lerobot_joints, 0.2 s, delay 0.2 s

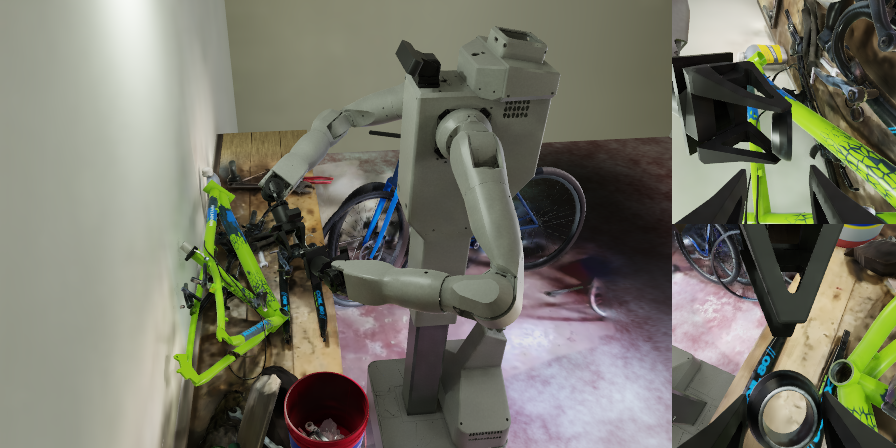R joints -58 -33 78 93 -31 -15 58, 487 102 229, -31 73 -61, 92 39 0, 46. L joints 5 68 -35 -116 -37 -26 2, 464 157 241, 39 -87 -30, -17 25 -95, 39. Camera 534 1576 1332, -9 -82 -56, -99 11 0
{"right_j1.pos": -57.6, "right_j2.pos": -33.2, "right_j3.pos": 78.2, "right_j4.pos": 92.9, "right_j5.pos": -31.0, "right_j6.pos": -15.3, "right_j7.pos": 58.3, "right_grip.pos": 51, "left_j1.pos": 4.5, "left_j2.pos": 68.4, "left_j3.pos": -34.7, "left_j4.pos": -115.6, "left_j5.pos": -37.5, "left_j6.pos": -26.3, "left_j7.pos": 1.9, "left_grip.pos": 43}

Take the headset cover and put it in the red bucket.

{"right_j1.pos": -57.6, "right_j2.pos": -33.2, "right_j3.pos": 78.2, "right_j4.pos": 93.0, "right_j5.pos": -31.0, "right_j6.pos": -15.3, "right_j7.pos": 58.3, "right_grip.pos": 38, "left_j1.pos": 7.2, "left_j2.pos": 62.9, "left_j3.pos": -36.6, "left_j4.pos": -114.5, "left_j5.pos": -39.0, "left_j6.pos": -25.3, "left_j7.pos": 5.9, "left_grip.pos": 44}
